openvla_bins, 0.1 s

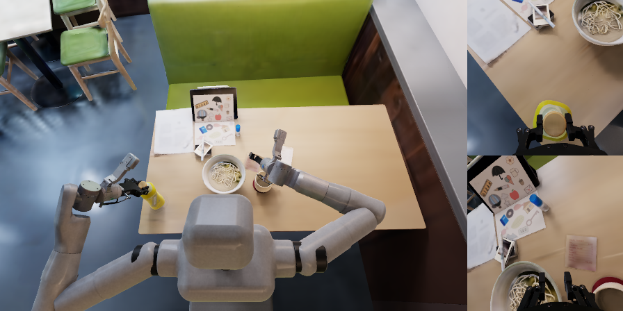R 96 3 1172, -26 -24 93, 87 35 34, 27. L -366 122 1058, 36 -2 93, 79 54 -29, 31. Camera 1238, 0 -46 -89

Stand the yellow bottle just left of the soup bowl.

128 128 128 128 128 128 101 140 120 131 129 132 133 0
